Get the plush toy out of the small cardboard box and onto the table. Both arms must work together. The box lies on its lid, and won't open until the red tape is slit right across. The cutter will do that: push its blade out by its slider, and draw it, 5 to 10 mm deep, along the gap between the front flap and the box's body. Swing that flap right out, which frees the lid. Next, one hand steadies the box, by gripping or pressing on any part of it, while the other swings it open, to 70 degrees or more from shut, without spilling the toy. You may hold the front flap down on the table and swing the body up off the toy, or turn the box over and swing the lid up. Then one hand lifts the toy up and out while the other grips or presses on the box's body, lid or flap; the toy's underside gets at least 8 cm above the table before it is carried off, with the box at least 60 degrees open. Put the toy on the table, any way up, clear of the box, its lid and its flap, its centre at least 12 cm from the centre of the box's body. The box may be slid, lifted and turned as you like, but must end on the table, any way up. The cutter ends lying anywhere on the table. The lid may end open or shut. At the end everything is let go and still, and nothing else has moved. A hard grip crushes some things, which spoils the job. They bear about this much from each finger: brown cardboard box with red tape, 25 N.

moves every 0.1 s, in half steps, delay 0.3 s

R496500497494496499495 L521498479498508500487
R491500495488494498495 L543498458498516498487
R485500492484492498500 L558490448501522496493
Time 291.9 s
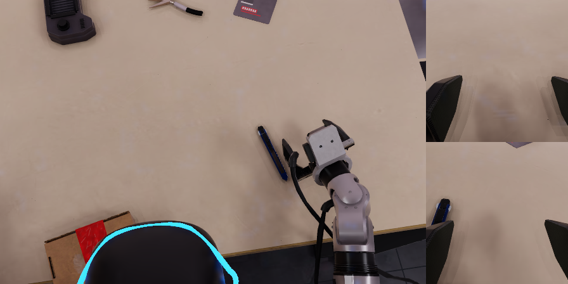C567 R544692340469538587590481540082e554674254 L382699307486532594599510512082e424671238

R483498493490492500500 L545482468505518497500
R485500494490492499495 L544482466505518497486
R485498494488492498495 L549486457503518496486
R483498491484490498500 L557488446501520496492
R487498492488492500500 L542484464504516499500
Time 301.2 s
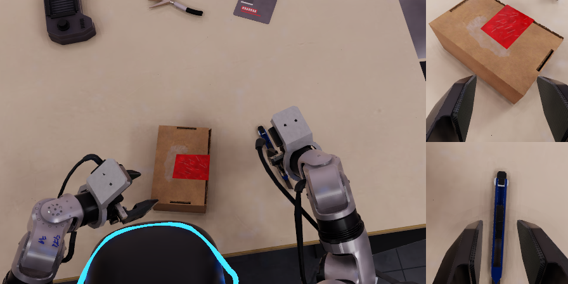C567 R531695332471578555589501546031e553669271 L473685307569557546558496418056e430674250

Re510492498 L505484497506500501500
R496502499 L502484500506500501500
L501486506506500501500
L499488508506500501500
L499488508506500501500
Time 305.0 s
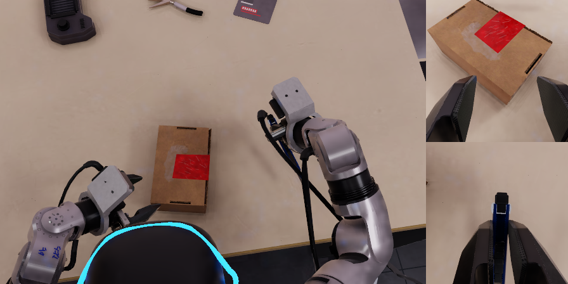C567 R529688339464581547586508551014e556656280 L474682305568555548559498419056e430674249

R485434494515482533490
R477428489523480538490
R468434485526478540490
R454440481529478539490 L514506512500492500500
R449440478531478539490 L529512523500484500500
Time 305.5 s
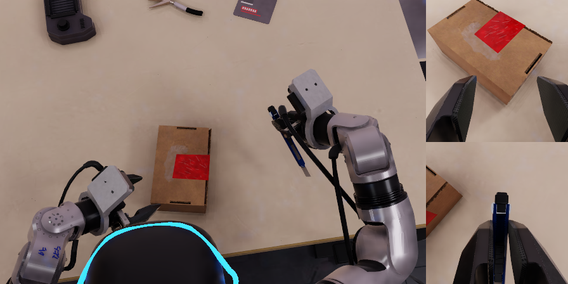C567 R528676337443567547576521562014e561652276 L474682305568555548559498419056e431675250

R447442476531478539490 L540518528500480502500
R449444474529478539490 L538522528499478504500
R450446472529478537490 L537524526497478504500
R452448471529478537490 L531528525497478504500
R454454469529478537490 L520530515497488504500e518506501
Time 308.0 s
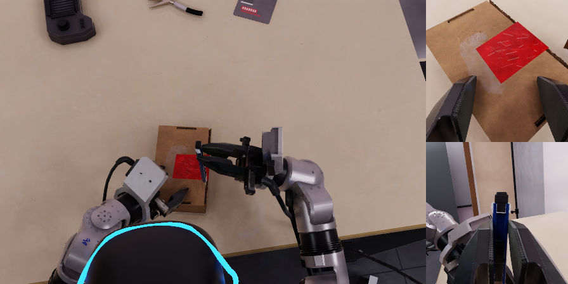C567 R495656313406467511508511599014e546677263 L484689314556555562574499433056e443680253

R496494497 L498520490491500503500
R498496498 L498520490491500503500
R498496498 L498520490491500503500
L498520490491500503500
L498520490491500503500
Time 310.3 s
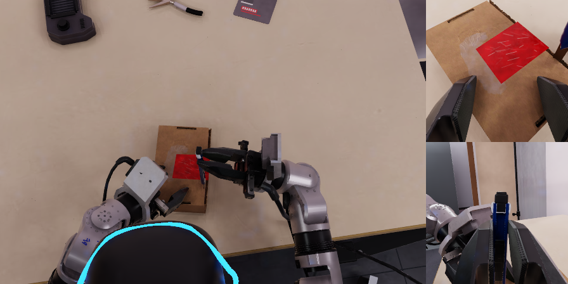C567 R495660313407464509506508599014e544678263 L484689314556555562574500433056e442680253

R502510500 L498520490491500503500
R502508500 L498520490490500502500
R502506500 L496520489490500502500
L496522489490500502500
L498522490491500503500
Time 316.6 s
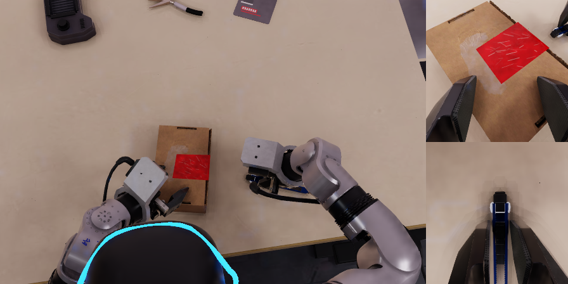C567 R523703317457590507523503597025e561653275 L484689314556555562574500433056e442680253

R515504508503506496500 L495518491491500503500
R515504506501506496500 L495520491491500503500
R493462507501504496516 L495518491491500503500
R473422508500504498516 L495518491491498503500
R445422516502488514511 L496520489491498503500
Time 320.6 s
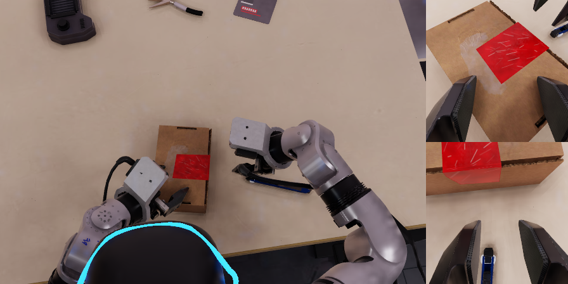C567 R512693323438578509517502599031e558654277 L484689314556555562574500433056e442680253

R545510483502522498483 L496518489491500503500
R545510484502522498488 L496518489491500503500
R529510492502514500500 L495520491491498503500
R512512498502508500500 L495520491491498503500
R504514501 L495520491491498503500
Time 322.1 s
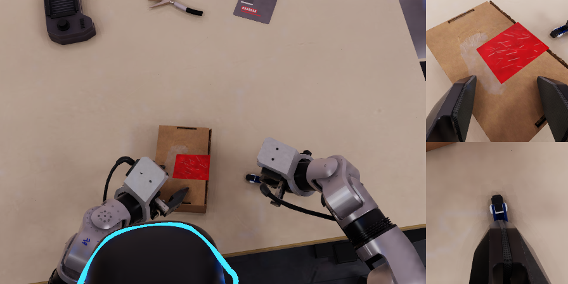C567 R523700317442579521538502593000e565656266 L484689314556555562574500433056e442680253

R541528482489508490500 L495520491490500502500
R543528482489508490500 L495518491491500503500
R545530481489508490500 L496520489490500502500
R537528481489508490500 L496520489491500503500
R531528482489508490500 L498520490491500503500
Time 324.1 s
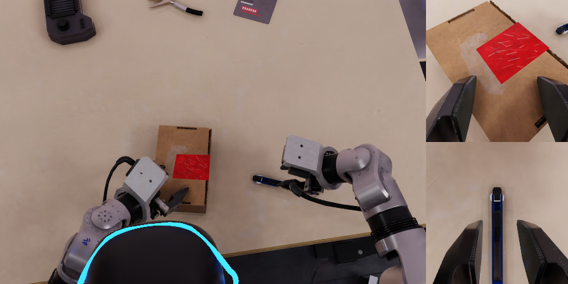C567 R532693316437577514522500598031e567651265 L484689314556555562574500433056e442680253

R509508495 L496520489491498503500
R507506495 L496520489491500503500
R505506497 L495518491491500503500
R504504499 L495518491490500502500
L496520489490500502500
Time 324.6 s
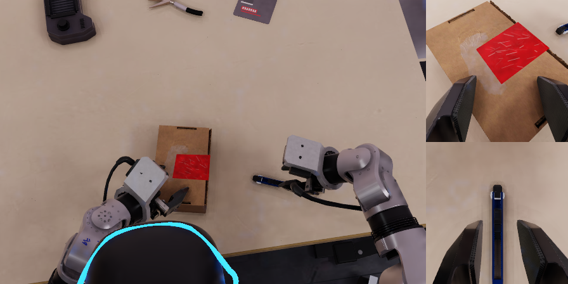C567 R532694316438577513522501598031e567651265 L484689314556555562574500433056e442680253

L498520490491500503500
L498520490491500503500
L496520489491500503500
R488512502496500483500 L495518491491498503500
R477524505493502467500 L495518491491498503500
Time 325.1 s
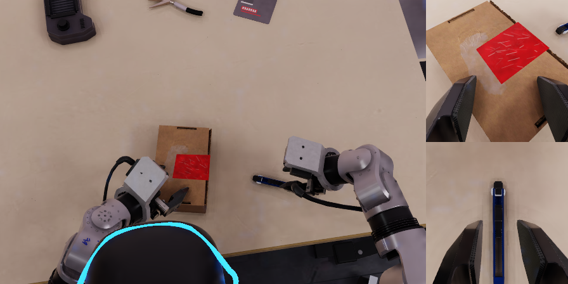C567 R533695316438578513522502598031e567651266 L484689314556555562574500433056e442680253

R471532504492502460495 L495518491491498503500
R476540500491502464495 L496520489491500503500
R480542499493502477500 L496520489491500503500
R486538500496500489500 L496518489491500503500
R492522501499500496473 L495518491491498503500
R495508503502500498473 L495520491491498503500
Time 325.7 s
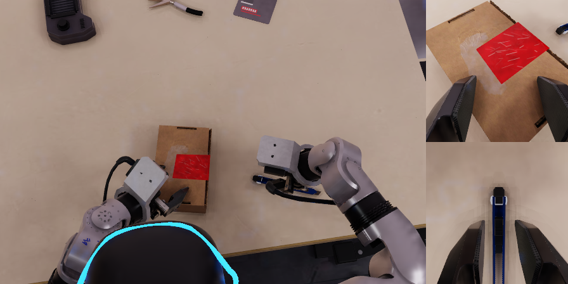C567 R528699317456589509522501598027e564651271 L484689314556555562574500433056e442680253

R495500503502500500487 L495520491490500502500
R495500503502500500487 L496518489491500503500
R496500501502500500487 L496520489491500503500
R496500501 L498518490491500503500
R496500501 L496520489491500503500
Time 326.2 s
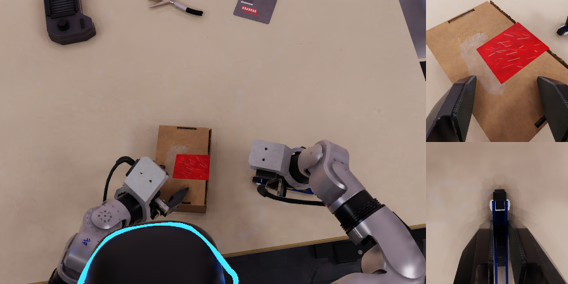C567 R527703317459591508523502597014e563653272 L484689314556555562574500433056e442680253

R499460496504494517490 L496520489491498503500
R499420492505488531490 L495518491491498503500
R501386492508488544490 L495518491490500502500
R500374500511494550490 L495520491490500502500
R499374504510500552490 L496520489491500503500
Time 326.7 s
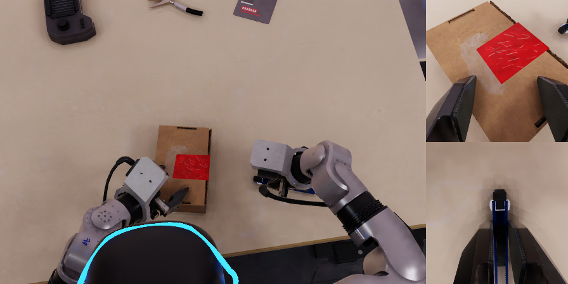C567 R528701316456589508522502598014e564652271 L484689314556555562574500433056e442680253

R497374506510502552490 L498520490491500503500
R483394504510498552490 L498520490491500503500
R471416502511498550490 L496520489491500503500
R458434500511496550490 L495518491491498503500
R450444498509496550490 L495518491491498503500
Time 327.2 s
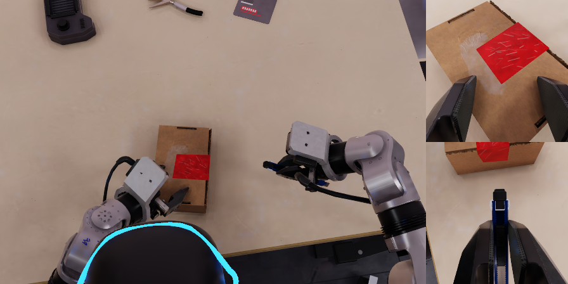C567 R528677315428568511519504598014e568646265 L484689314556555562574500433056e442680253

R444448498509496550490 L495518491491498503500
R444452496509496548490e492528499 L496520489491500503500
R442454495509496548490e490530500 L496520489491500503500
R442458493509494548490 L496518489491500503500
R443470489507494548490 L495518491491500503500
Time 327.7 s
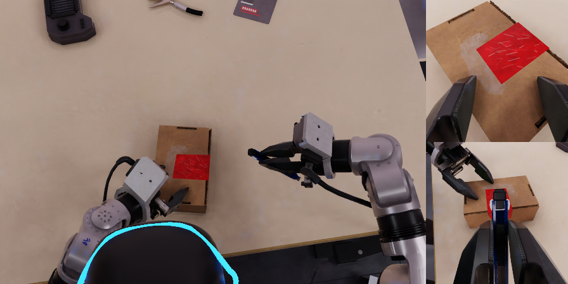C567 R518665315408537512515505599014e567652264 L484689314556555562574500433056e442680253

R447474490509494548490 L495520491490500502500
R449482488509494548490 L496520489490500502500
R453490489508494544490 L496520489491500503500
R469494493506498529490 L498520490491500503500
R475498494505498523490 L498520490491500503500
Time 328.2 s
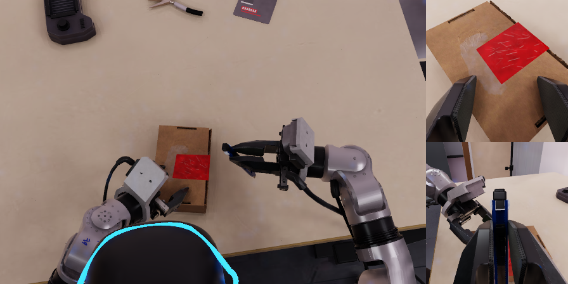C567 R506659314401501511511504599014e562662264 L484689314556555562574500433056e442680253

R477498492505498521490 L496518489491498503500
R475500492505496521490 L495518491491498503500
R479498493505496519490 L495518491491498503500
R483498493504496515490 L496520489490500502500
R487502492502496510490 L496520489490500502500
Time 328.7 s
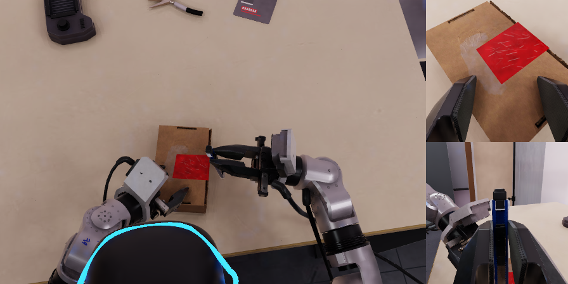C567 R499658313403478510510503599014e555670263 L484689314556555562574500433056e442680253

R487506492503496509490 L496520489490500502500
R487508492502496510490 L498520490491500503500
R489506494503496509490 L498520490491500503500
R493502495 L496520489491500503500
R495498495 L495518491491500503500
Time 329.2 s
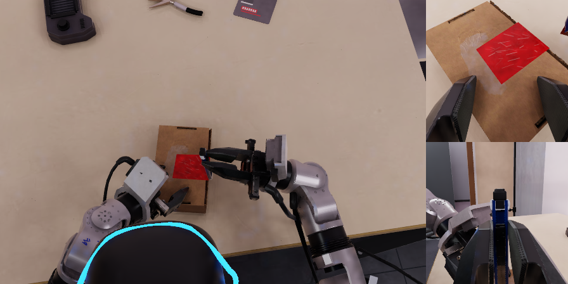C567 R496660312406469509509503600014e551674263 L484689314556555562574500433056e442680253

R495496493 L496520489491498503500
R495496493 L496520489490500502500
R495496493 L495518491491500503500
R495496495 L496520489490500502500
R497494495 L496520489491500503500
R498496498 L496520489491500503500
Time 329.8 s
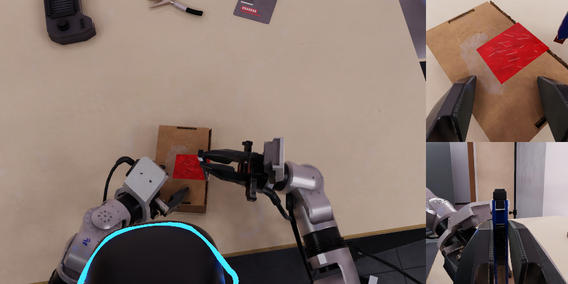C567 R496661312406467508508502600014e549675263 L484689314556555562574500433056e442680253

L498518490491500503500
L496520489490498502500
L496520489490498502500
L496520489491500503500
L498520490491500503500
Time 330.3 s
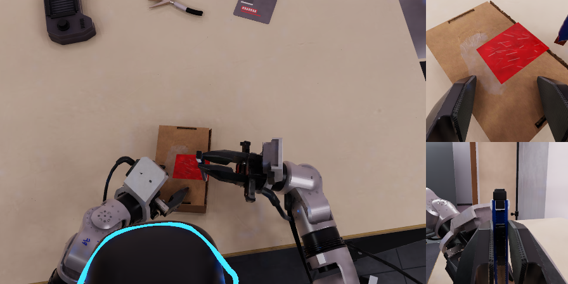C567 R495660311406466507507501600014e549675263 L484689314556555562574500433056e442680253

L498518490491500503500
R500504498 L495518491491500503500
R501508494 L495518491491500503500
R499512492 L495518491491500503500
R499516492 L496520489490500502500
R499518494 L496520489491500503500
R501522496 L496520489491500503500
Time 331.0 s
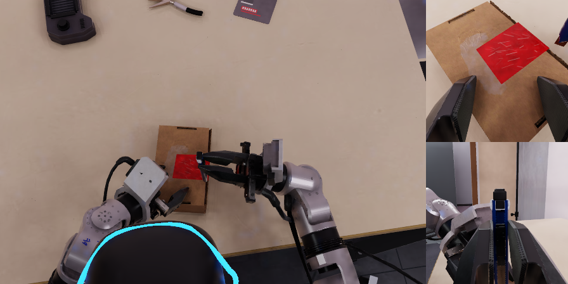C567 R495660311407465507507501600014e549675263 L484689314556555562574500433056e442680253

R500524498 L498518490491500503500
R500524500 L496518489490500502500
R500518500 L496520489490500502500
R498512500 L498520490490500502500
R499506504 L498520490491500503500
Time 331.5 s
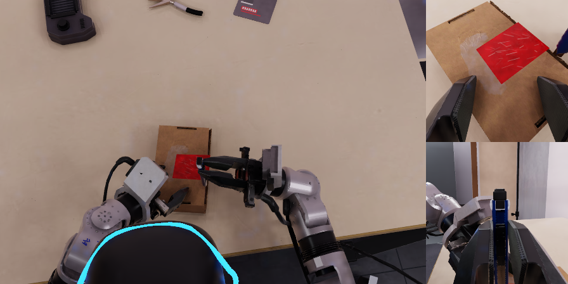C567 R495663310407465507507501600014e548676262 L484689314556555562574500433056e442680253

R498504512 L498520490491500503500
R500504516500502498490 L498518490491500503500
R499504518 L495518491491498503500
R499504518 L495518491491498503500
R501502520 L495518491491498503500
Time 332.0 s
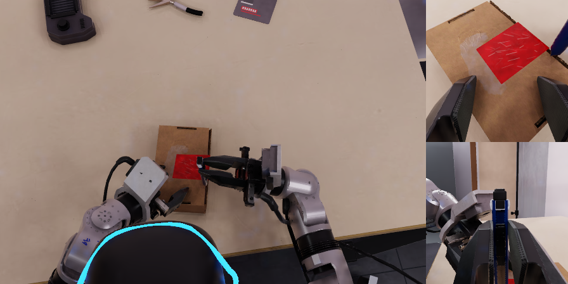C567 R495665311407465507507501600014e547676263 L484689314556555562574500433056e442680253

R501502518 L496520489491500503500
R501502518 L496520489491500503500
R502504512 L496518489491500503500
R502502514500504498490e506492511 L495518491491498503500
R502502516e506490513 L495518491491500503500
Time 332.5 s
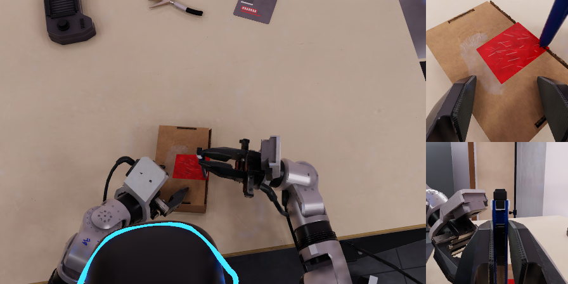C567 R495665315406465508508501600014e546676266 L484689314556555562574500433056e442680253

R498500512 L495520491490500502500
R500500510 L496520489491500503500
L496520489491500503500
L498518490491500503500
L496520489490500502500
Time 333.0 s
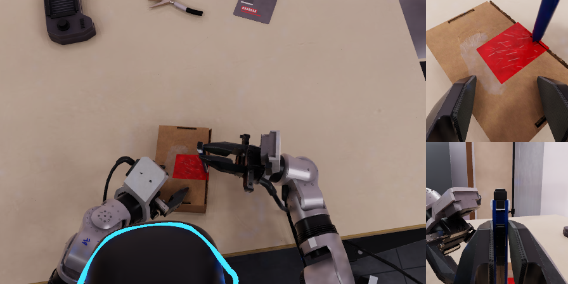C567 R495665317406466508509501600014e546674269 L484689314556555562574500433056e442680253

L496520489490498502500
L496518489491500503500
L498520490491500503500
L498520490491500503500
L495518491491500503500
L495518491491500503500
L496518489490500502500
L496520489491500503500
L498520490491500503500
R501500506 L498520490491500503500
R500500514 L495520491490498502500
R501500518500502500490 L495518491491498503500
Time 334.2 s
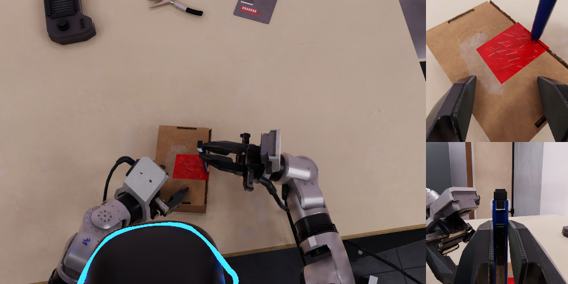C567 R495665318406466509509501600014e546674269 L484689314556555562574500433056e442680253

R501502518 L496518489491498503500
R501500520498504502490 L496518489491500503500
R501500520 L496520489491500503500
R501502518500504502490 L496520489490500502500
R501502518 L496520489491500503500
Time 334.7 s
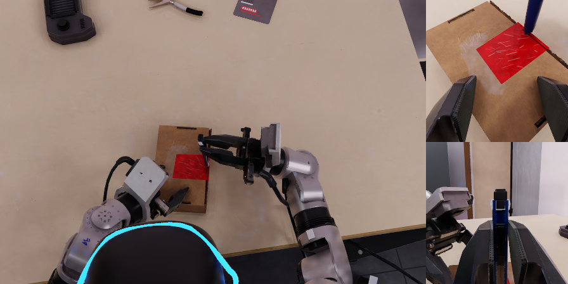C567 R496665321406467510510501600014e545673272 L484689314556555562574500433056e442680253

R500500516 L496520489491500503500
R500500514500504500490 L498518490491500503500
R500502514 L495518491490500502500
R500500512 L495520491490500502500
R499500508 L496520489491500503500
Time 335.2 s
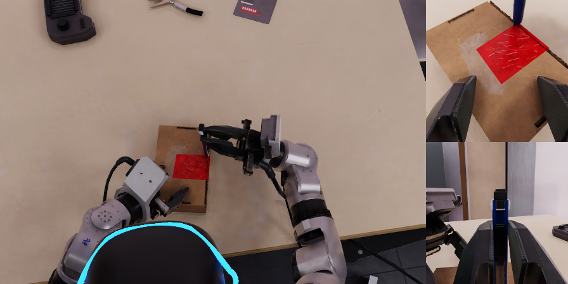C567 R496665325407466512512502599014e543672275 L484689314556555562574500433056e442680253

L498520490491500503500
Re506496501 L498520490491500503500
Re506496501 L496520489491498503500
L495518491491498503500
L495518491491498503500
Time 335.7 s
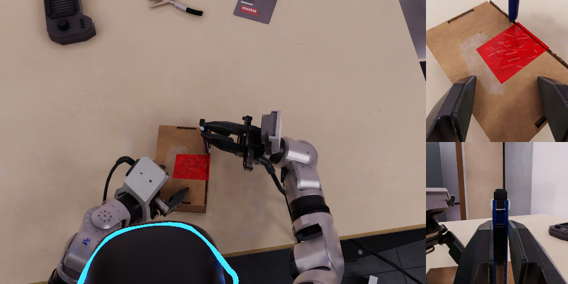C567 R496666327407466513513502599014e542672276 L484689314556555562574500433056e442680253

L496520489490500502500
L496520489490500502500
L496518489491500503500
L498518490491500503500
L498520490491500503500
L496520489490500502500
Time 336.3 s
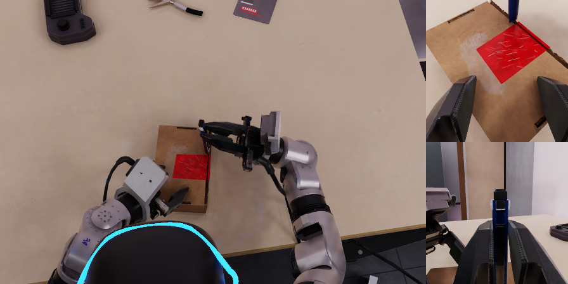C567 R496665327407466512513501599014e543671277 L484689314556555562574500433056e442680253

L495518491491500503500
R510502500500502500490 L496520489491500503500
R520502499 L498520490491500503500
R529504498500504500490 L496518489491500503500
R535508499 L495518491491498503500
R533510499500506500490 L496518489491498503500
R532514501500506500490 L496520489490498502500
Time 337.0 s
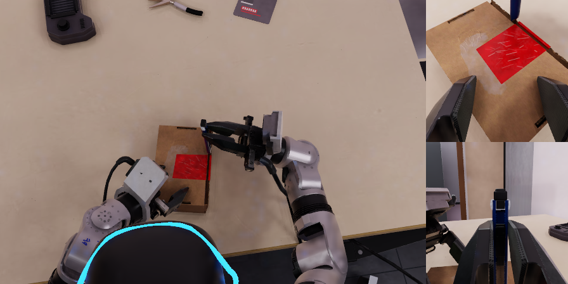C567 R497665327407466513513501599014e543671276 L484689314556555562574500433056e442680253

R525498498499506496490 L496520489490500502500
R518480499496504489490 L496520489491500503500
R515488494493502477490 L498520490491500503500
R513508492491500466490 L496520489491500503500
R514528490490502458490 L495518491491500503500
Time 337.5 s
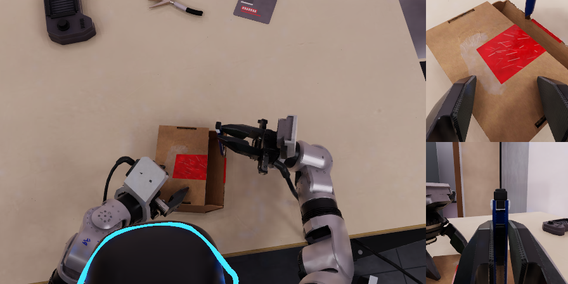C567 R503666327407468516517501599014e546670275 L484689314556555562575500433056e443680253

R516532488490502456490 L496518489491500503500
R516532488488502456490 L496520489491500503500
R518532491488502456490e538458490 L496518489491500503500
R520532491489502454490 L495518491491500503500
R520534489488502456490 L495520491490500502500
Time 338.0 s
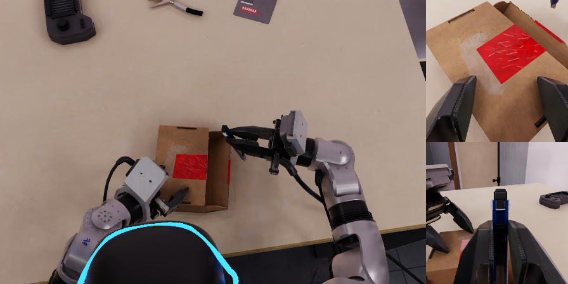C567 R507669325402496518518502598014e556664271 L484689314556555562574500433056e443680253

R520534489490502456490 L496520489490500502500
R526540490490504456490 L496520489491500503500
R530544490491504454490 L498520490491500503500
R532546491491504454490 L498520490491500503500
R532548491489504454490 L496520489490500502500
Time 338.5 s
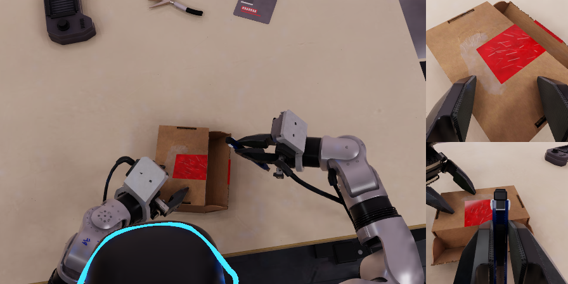C567 R511675323407531518520503598014e563655270 L484689314556555562574500433056e442680253

R531546493491504454490 L495518491490498502500
R533546493491506454490 L496518489491500503500
R535548493491506452490 L498520490491500503500
R536552491491506452490 L498520490491500503500
R537556493491504452490 L496520489491500503500
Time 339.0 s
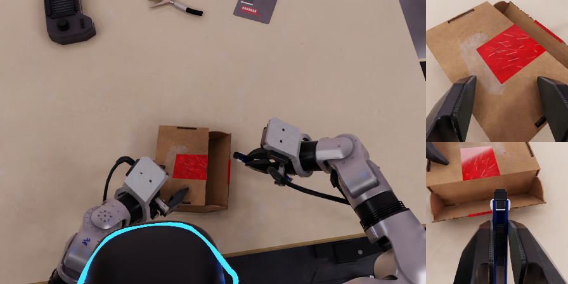C567 R516685320422561515521503598014e565649270 L484689314556555562574500433056e442680253

R537558493491506452490 L495518491491498503500
R537558493493506452490 L495518491491498503500
R529552494495504465490 L495518491491498503500
R522544499497504479490 L496518489491500503500
R516526504500504490522 L496520489491500503500
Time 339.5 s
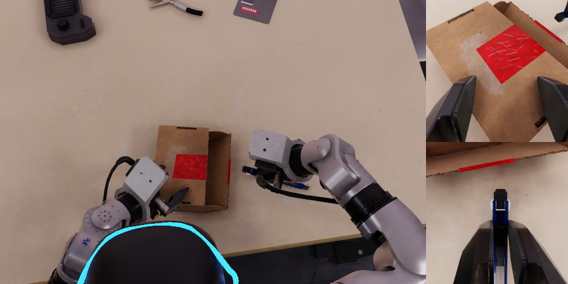C567 R522696318448585510523503597014e564647273 L484689314556555562574500433056e442680253

R513510508503504494522 L496520489490500502500
R511502508503504496517 L495520491491500503500
R509500507 L496520489491500503500
R509500507 L498520490491500503500
R507500507 L495518491491498503500
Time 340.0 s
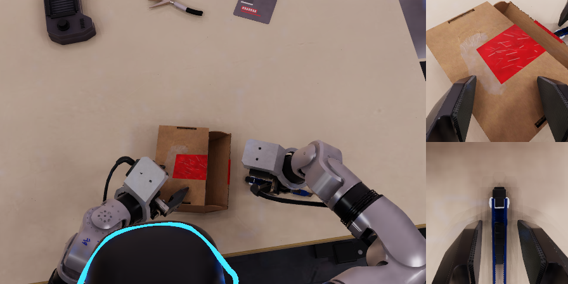C567 R524703316458591508524503597033e563649275 L484689314556555562574500433056e442680253

R507500505 L496518489490498502500
R487458506502502500516 L496520489490498502500
R466418509500500500515 L496520489490500502500
R445422514502488514510 L498520490491500503500
R441454513500480524500 L498520490491500503500
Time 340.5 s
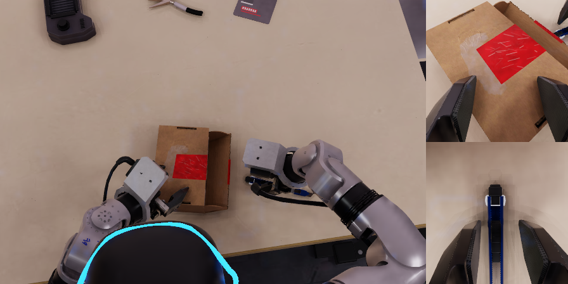C567 R525703317460591509525501597038e562648275 L484689314556555562574500433056e442680253

R460482510501484522500 L496520489491500503500
R463484517503484521500 L496518489491500503500
R463488519503486519500 L495518491491500503500
R463488521505484519500 L496520489491500503500
R471492516504488515500 L496520489491500503500
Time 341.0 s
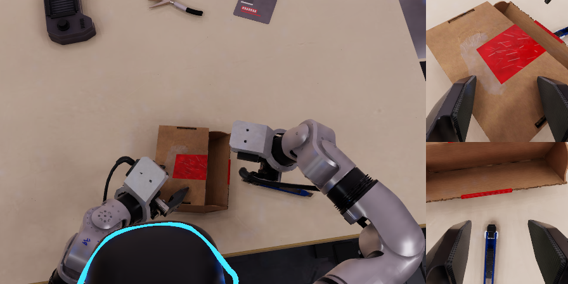C567 R515692321449586507517502599051e560647279 L484689314556555562574500433056e443680253

R480494509502490510500 L496518489491500503500
R481494507503494507500 L495518491491500503500
R481494505501494504500 L495520491490500502500
R479494505501494504500 L496520489491500503500
R481496503501496504500 L498520490491500503500
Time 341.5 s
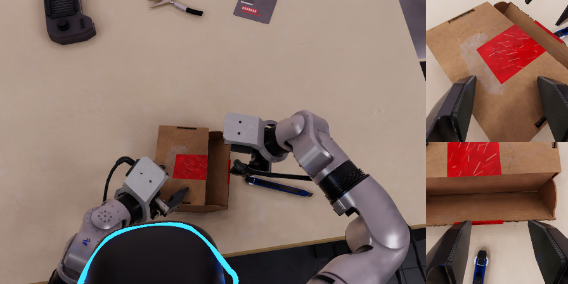C567 R509690324439579504509502600051e557649282 L484689314556555562574500433056e443680253

R481496503501496504500 L496518489491500503500
R481496503501496504500 L495518491489498504500
R488496502 L496520489490500502500
R494496501 L496520489491500503500
R496494501 L498518490491500503500
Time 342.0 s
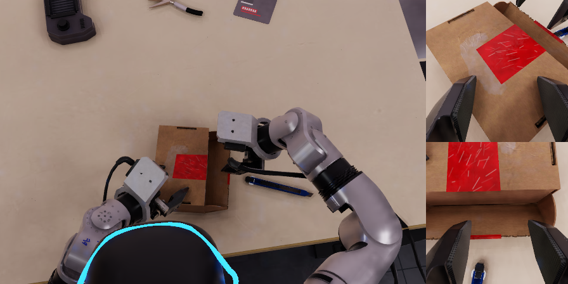C567 R505690325437577502506502600051e555650283 L484689314556555562574500433056e442680253

R496494501 L496518489491500503500
R496494501 L496520489491498503500
R496496499 L496520489491500503500
R496498499 L495520491491500503500
L495518491491500503500
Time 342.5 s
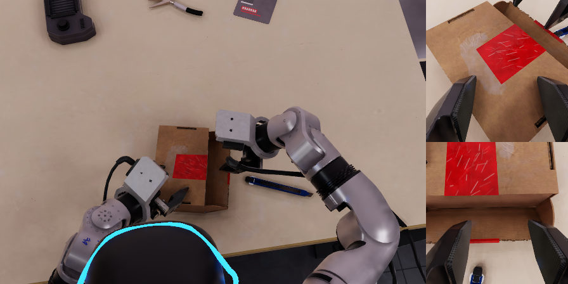C567 R504690325436577502506502600051e555650284 L484689314556555562574500433056e442680253

L496518489491500503500
L496520489491498503500
L496518489491500503500
L495520491491500503500
L495520491490500502500
R506518499 L495518491491500503500
R514538498501500504500 L496520489491500503500
R526552500501500508500 L498520490491500503500
R532552501500500512500 L496518489491500503500
R524544504502500516500 L495518491491498503500
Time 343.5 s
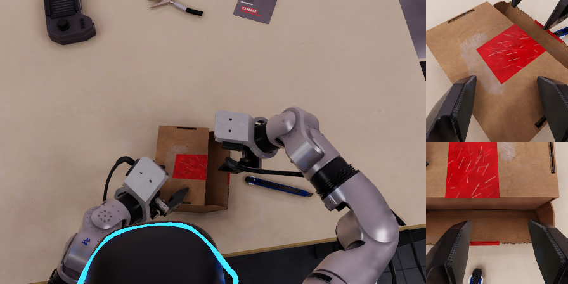C567 R504691325436576502504501600051e554651284 L484689314556555562574500433056e442680253

R514540504504502517500 L496518489490498502500
R511538496499502508500 L501500494496500501500
R516538490494504499500 L506482499502502500500
R516526490493502495500 L514474498508510513515
R514524490493504495500 L520466501515516524515
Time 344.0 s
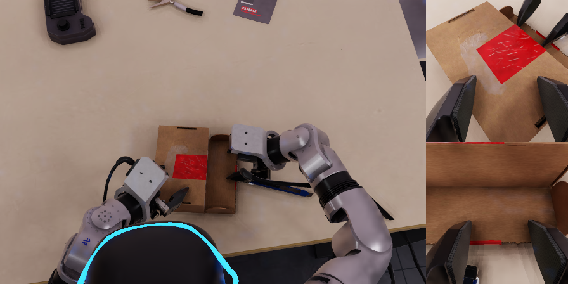C567 R508702324428570502504501600051e554657281 L484689314556555562574500433056e442679254

R512524490493504495500 L541466510522520532512
R512522490493504495500 L554476516521518536505
R512522490493504495500 L562484519521518537507
R512522490493504495500 L562488519519518537505
R512522490493504495500 L552500518519516535505
